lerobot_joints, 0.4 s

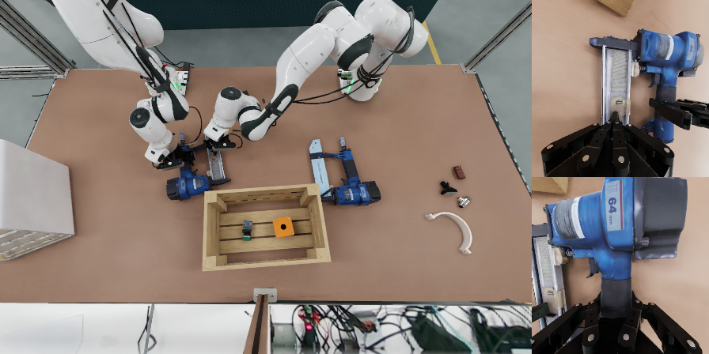R joints 14 15 7 -148 9 168 -2, 428 -367 20, 6 7 -100, 25 -97 -5, 55. L joints -56 58 -12 -75 22 156 -92, 372 -231 39, 19 -38 -91, 22 -88 41, 0. Camera 824 27 937, -34 -2 -94, 0 100 -2
{"right_j1.pos": 13.6, "right_j2.pos": 14.6, "right_j3.pos": 6.6, "right_j4.pos": -148.4, "right_j5.pos": 8.8, "right_j6.pos": 167.9, "right_j7.pos": -2.2, "right_grip.pos": 61, "left_j1.pos": -55.5, "left_j2.pos": 58.2, "left_j3.pos": -11.7, "left_j4.pos": -74.7, "left_j5.pos": 22.0, "left_j6.pos": 155.7, "left_j7.pos": -92.3, "left_grip.pos": 0}

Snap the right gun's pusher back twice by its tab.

{"right_j1.pos": 13.6, "right_j2.pos": 14.7, "right_j3.pos": 6.5, "right_j4.pos": -148.4, "right_j5.pos": 8.7, "right_j6.pos": 167.9, "right_j7.pos": -2.2, "right_grip.pos": 15, "left_j1.pos": -58.1, "left_j2.pos": 61.2, "left_j3.pos": -11.3, "left_j4.pos": -71.3, "left_j5.pos": 21.8, "left_j6.pos": 155.6, "left_j7.pos": -93.5, "left_grip.pos": 0}
